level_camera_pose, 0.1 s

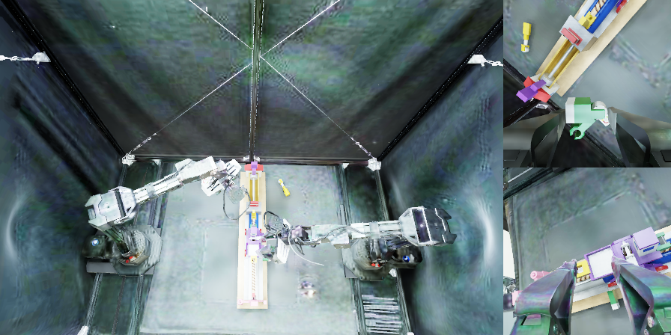R 60 1008 198, -79 62 -3, 22 33 92, 33. L -72 973 418, 17 98 12, -74 21 -64, 45. Camera 1216, 2 89 45, 100 -2 0
R515752300421562497522533592033 L482743355517598512426521436045

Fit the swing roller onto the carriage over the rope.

R515752298419559496522536591034 L483741350519597515429524434000
